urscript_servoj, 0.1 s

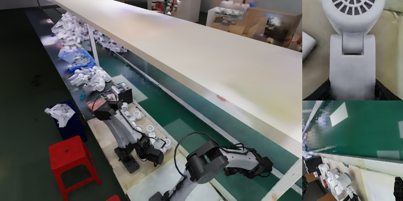R joints -23 108 83 -67 -55 1, 373 -190 155, 30 76 -58, -27 -51 -81, 94. L joints -65 64 18 -30 -42 -72, 171 83 32, 67 12 -73, 20 -98 2, 41. Camera -238 -383 931, 47 63 -61, 80 -60 0
servoj([-0.4036, 1.8911, 1.4556, -1.1676, -0.9514, 0.0140]) # right
rq_move(0) # right
servoj([-1.1417, 1.1191, 0.3118, -0.5294, -0.7338, -1.2637]) # left
rq_move(145) # left

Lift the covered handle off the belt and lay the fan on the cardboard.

rq_move(1) # right
servoj([-1.1418, 1.1354, 0.3052, -0.5398, -0.6976, -1.2629]) # left
rq_move(255) # left
